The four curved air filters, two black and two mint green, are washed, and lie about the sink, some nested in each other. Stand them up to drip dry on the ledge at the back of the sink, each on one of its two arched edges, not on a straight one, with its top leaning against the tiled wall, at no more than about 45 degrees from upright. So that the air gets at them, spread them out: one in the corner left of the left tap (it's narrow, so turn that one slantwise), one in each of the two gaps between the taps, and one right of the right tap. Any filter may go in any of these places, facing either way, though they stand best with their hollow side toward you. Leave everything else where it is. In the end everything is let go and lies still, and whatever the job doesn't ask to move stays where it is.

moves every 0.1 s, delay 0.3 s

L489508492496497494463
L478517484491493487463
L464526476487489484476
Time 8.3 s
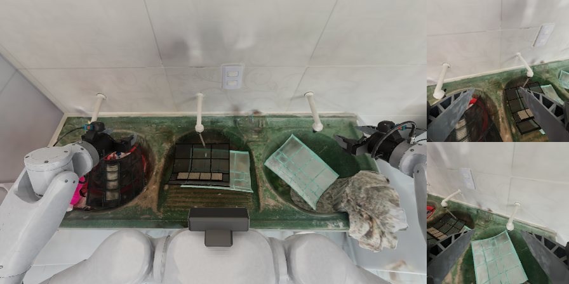C561 R604640342470555578593501535082e615632219 L427643345520559578597499475083e389627223

L459531472484487483494e519476473
L458534470483486484500e519467477
L456537470482485488500
L460539470482485491500
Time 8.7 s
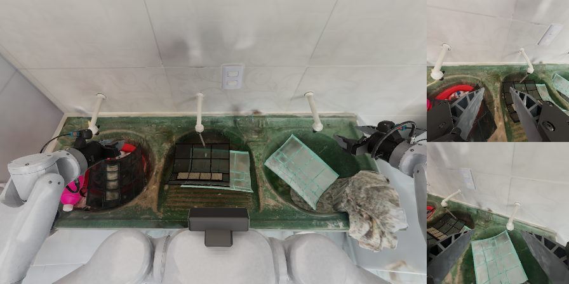C561 R604640342470555578593501535082e615632219 L417651337526566570596475488046e393625217

L461539471482485494500
L463540471482484496500e510460505
L464541472482483498500e509455511
L463544470482483501500
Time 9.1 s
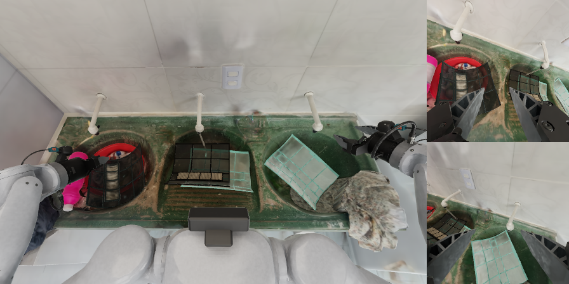C561 R604640342470555578593501535082e615632219 L400666326522579557592463515046e398614213

L464543472483483501500
L464543474484483500500e495476527
L463543477485484499500e491481532
L466538479486486497500
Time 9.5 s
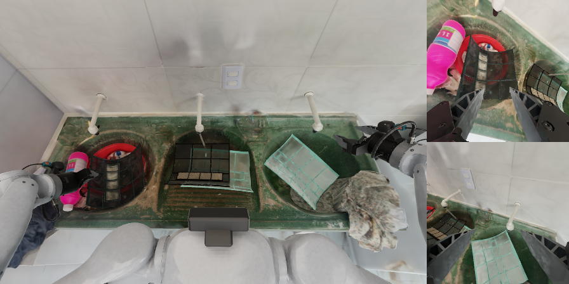C561 R604640342470555578593501535082e615632219 L385682315510590541584470545046e399602218

L471531484488488495500
L484517491494494497500
L494507497
hold
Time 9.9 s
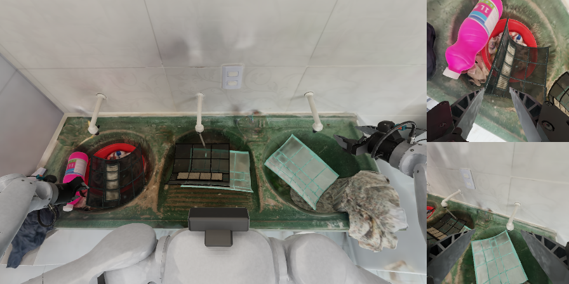C561 R604640342470555578593501535082e615632219 L372697308507596526571477566046e397597227

hold
hold
hold
L501512502
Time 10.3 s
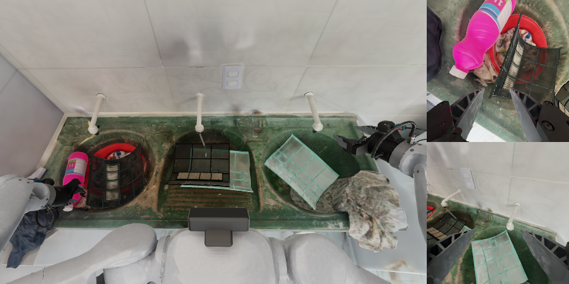C561 R604640342470555578593501535082e615632219 L370698307507597524570478567046e394599230

L503523504499500499500
L505525504
L503522504
L501518503
L502516502e496502511
L501515502e496501511
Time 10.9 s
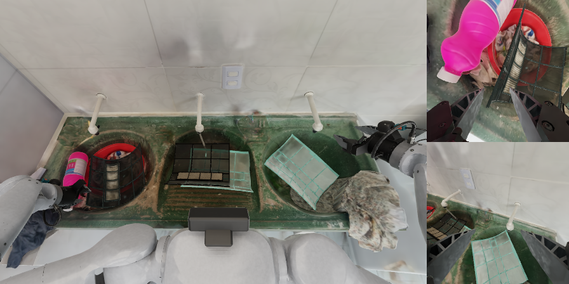C561 R604640342470555578593501535082e615632219 L371707309508597524570478568046e392602233

L501515501
L501510501499499500460
L501505500499499500460
L501501500500500500468
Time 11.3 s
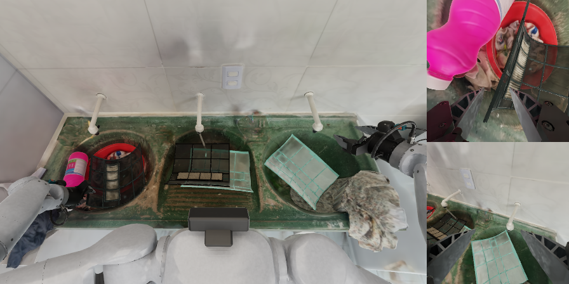C561 R604640342470555578593501535082e615632219 L372712310508597524570478568046e390603236

L500501500500500500482
L500501499500500500483
L500501499500500500484
L500502499
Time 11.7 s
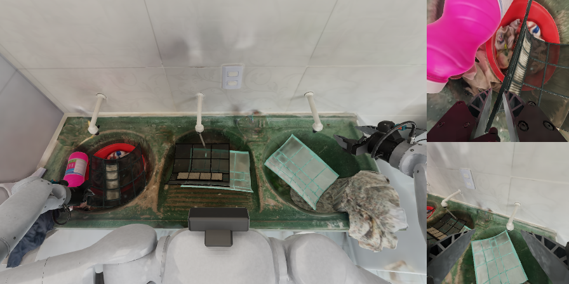C561 R604640342470555578593501535082e615632219 L372713311508597524570478568017e390604237

L499502498
L499501498
L499501498
L499501498
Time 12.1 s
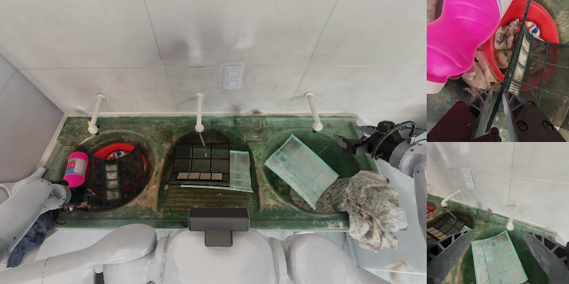C561 R604640342470555578593501535082e615632219 L372713311508597524570477568016e390604237

L499501498
L500490498504507497490
L500479499508513494490
L495468498511517493489
L495462498512519492495
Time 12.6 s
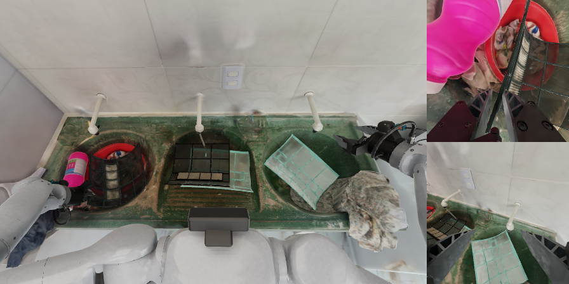C561 R604640342470555578593501535082e615632219 L374712311512596526573473563011e390604236

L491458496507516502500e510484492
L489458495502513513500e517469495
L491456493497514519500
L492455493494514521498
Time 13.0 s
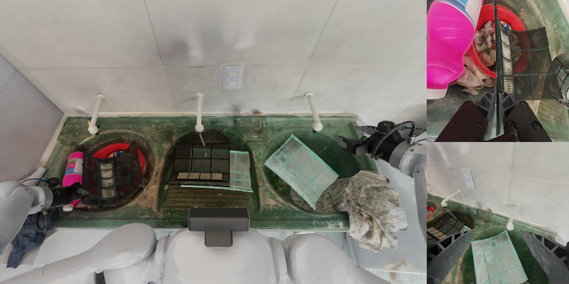C561 R604640342470555578593501535082e615632219 L372698310527590534583461539003e393602231

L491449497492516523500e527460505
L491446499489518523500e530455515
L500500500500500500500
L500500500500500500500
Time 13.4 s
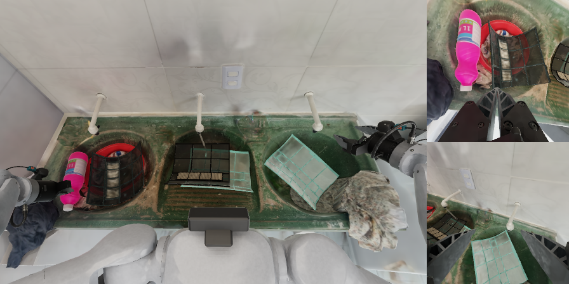C561 R604640342470555578593501535082e615632219 L368680308506597524597489521000e399592229

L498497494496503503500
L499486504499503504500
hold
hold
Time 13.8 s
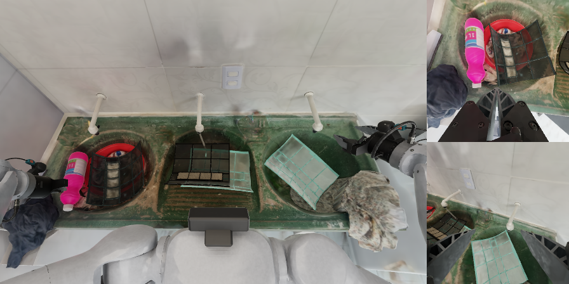C561 R604640342470555578593501535082e615632219 L367674308499598521599498514000e403586231

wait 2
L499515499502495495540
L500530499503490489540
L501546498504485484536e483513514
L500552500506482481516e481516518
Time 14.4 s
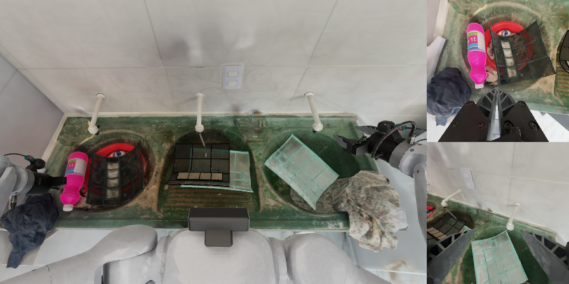C561 R604640342470555578593501535082e615632219 L367676308500598521598496517010e402586233

L498550494503484483505
L500544496502486485500
L501524499502493492500
L500509499501498497500
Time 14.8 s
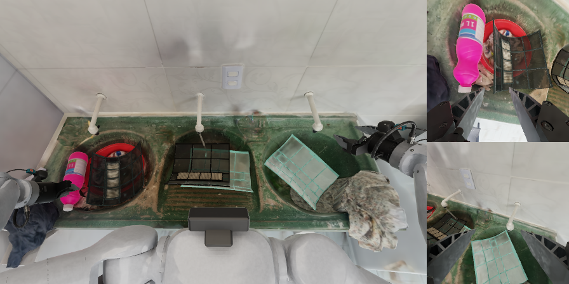C561 R604640342470555578593501535082e615632219 L367694307518594530588471537045e397591236

hold
hold
hold
hold
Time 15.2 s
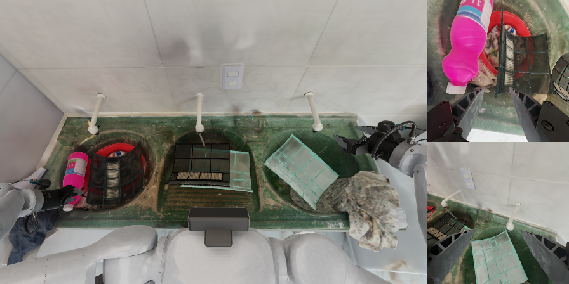C561 R604640342470555578593501535082e615632219 L367700307523592532583465542046e393596238

L505511506501501498500
L508521510502501497500
L510524510502501497500
L508521508501500497500
L505517507
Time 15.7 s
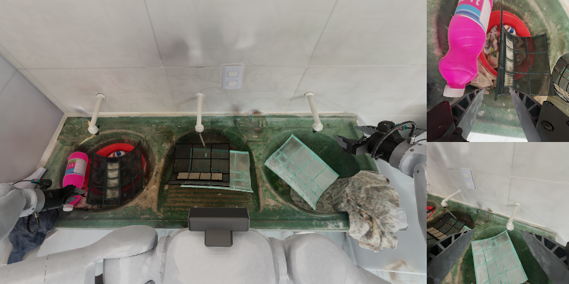C561 R604640342470555578593501535082e615632219 L369704309525591533583462541046e392598239

L504515506
L504514505
L505514505
L503509503500500500460
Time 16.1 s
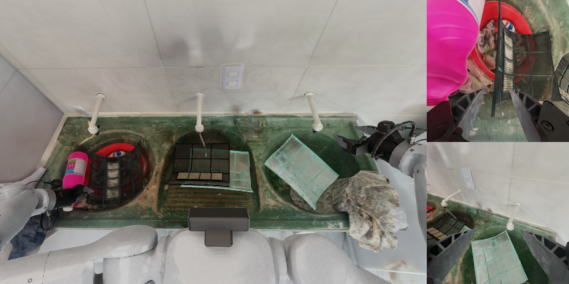C561 R604640342470555578593501535082e615632219 L371711312527590534582460540046e389603242

L501504501500500500460
L499501499500500500468
L500501499500500500488
L499502499500500500495
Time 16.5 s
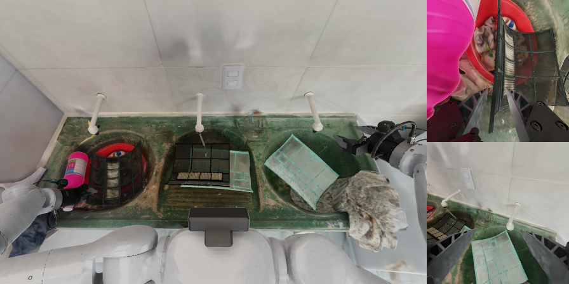C561 R604640342470555578593501535082e615632219 L372714313527590534582459540013e388605243

L499502498
L499502498
L499502498
L499502498
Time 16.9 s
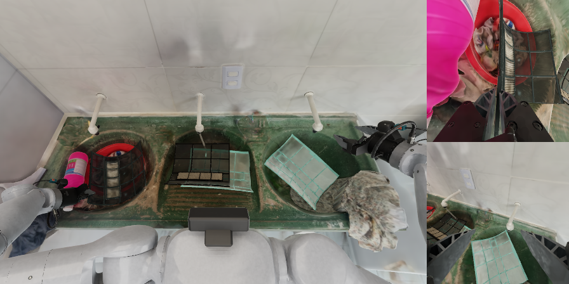C561 R604640342470555578593501535082e615632219 L373714314528589535582458540005e388605243

L499502498
L499502498
L499502498
L499491498500500500496
L499480498501501498496
L499471500502501497497
L498468503503500497497
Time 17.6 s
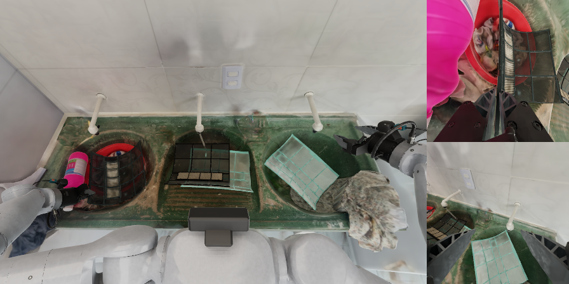C561 R604640342470555578593501535082e615632219 L373714313529589535582458540004e388605243

L501468496502506498497
L503468488501511498497
L504462484499520499497
L504458481498528502497e509479510
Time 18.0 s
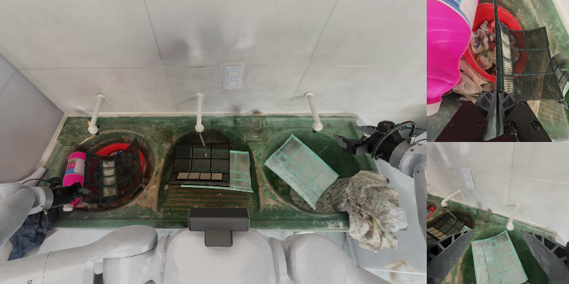C561 R604640342470555578593501535082e615632219 L373703312534587535581454535003e390601241

L500455492499531505497e510477516
L497456498499532508497
L496461507501527509497
L495467510501522509497
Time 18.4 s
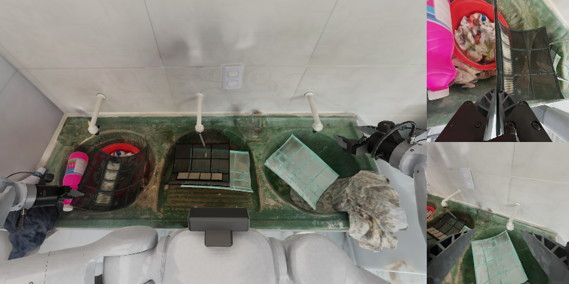C561 R604640342470555578593501535082e615632219 L375688304543589517590456504003e393595243

L498481507500512505497
L500492504500503501497
L501498501
L500498501
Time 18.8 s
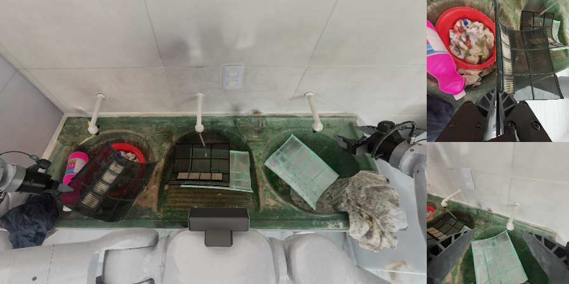C561 R604640342470555578593501535082e615632219 L374676307537593506591466476003e396589247

L501498501
L501499501
hold
hold
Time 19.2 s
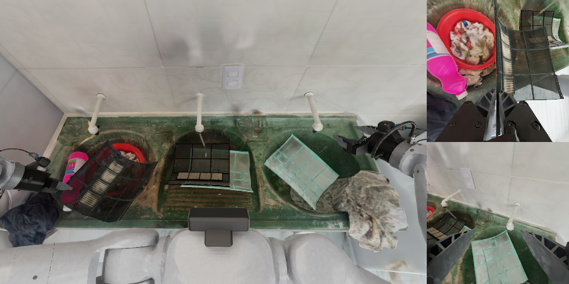C561 R604640342470555578593501535082e615631219 L374675307537593505591465476003e396589249

hold
R493512499496500496464 L497491513501508505497
R486525497493500492464 L494482526502516510497
R476537495489498487477 L493471538502524514497
R473545494487498485495e503481507 L492466541500529517497
R469547495486498485500e505479514 L494465541497530519497e524477545
R469551493484498485500 L496468538495529519497e531475547
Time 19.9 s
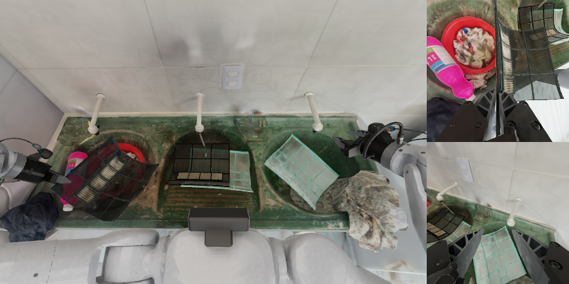C561 R601649341477565573594494535047e616630221 L372669315527596500587476457003e398586255

R467549493485497485500 L495470535493529520497
R467548494486497485500 L495472534491529520497
R469553491484497484500 L496474534490529519497
R469556489482497484500e504471565 L496477533490529518497e537490537
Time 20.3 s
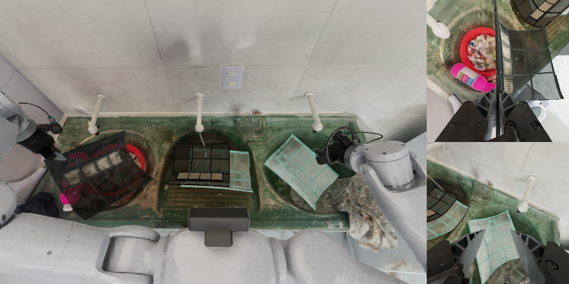C561 R590666340493580559591481537046e618622228 L370656331498599490565494424003e408580270

R467560488481498483500e502483581 L495480533490529518497e539492535
R463567487479498481500e483457604 L492481532489528519497
R457576485477498479500e455436629 L490485533488528518497
R451585483474497475500e426432654 L490488535488529517497
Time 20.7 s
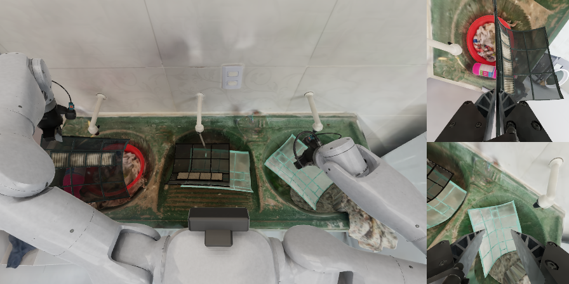C561 R583679340507588547586471541046e619610243 L368647344467593485529495404003e420576284

R445589482473496475500e410444664 L489491535488529517497e527503523
R435592482472493476500e398466667 L488493535488528517497e526504521
R435581482476491482500e412488641 L484496534486527518497
R441567481481491488500e431504607 L483500536486528517497
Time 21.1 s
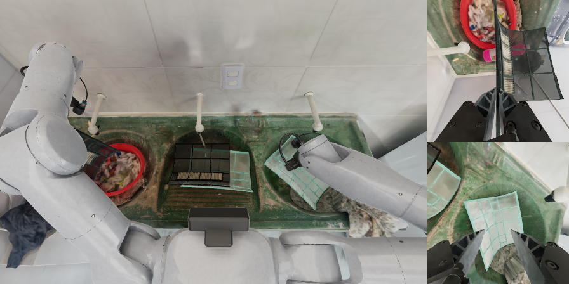C561 R582688339522591536584464540046e611598264 L363641359440580492490483402003e430577293

R458547482487492494500e456512565 L482504539487527515497
R484520489494495498500 L481507539488525514497
R500502500 L483513536493517510497
L487518533498509505497
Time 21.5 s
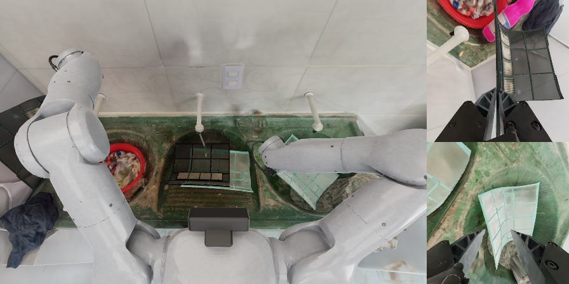C561 R566708335534592519575461554046e594590293 L356640374422562508460460418003e436580301

L489521532502504502497
L491522531504501501497
L492523531505500499497
L493524531505501499497
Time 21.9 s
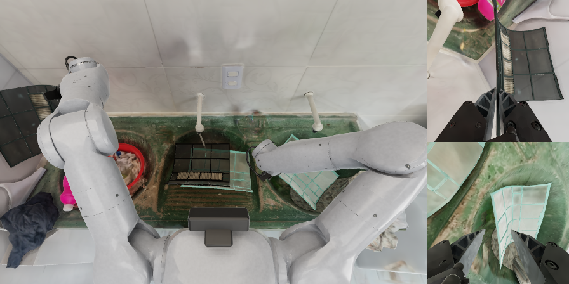C561 R566708335534592518575461554046e592591297 L351646389419555519451452427003e435590308

L498522525503504498497
L504521519502507496497
Re495497501 L508515514502510495497
Re495496501 L511514510501511495497
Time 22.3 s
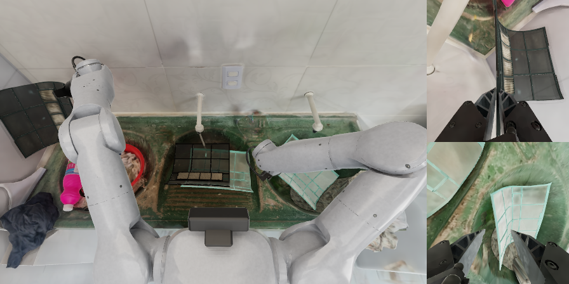C561 R566708335534592518575461554046e591591297 L350655401420555524448458426003e432600314

L513513507501512494497
L514512506501513494497
L507506502500507497497
hold
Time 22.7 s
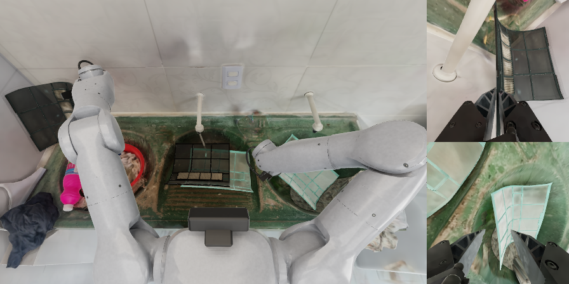C561 R566708335534592518575462554046e591591297 L355662407430561538433464435003e431600314

L499498499
hold
hold
L499498500
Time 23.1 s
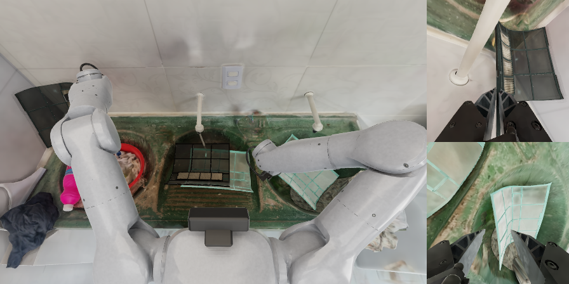C561 R566708335534592518575461554046e590591297 L357664407435563542428466439003e430598312

hold
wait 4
R504511502501500498500 L500500500500500500529
R508523504501500496500 L501500500500500500529
R509524501500500496500 L501499500500500500521
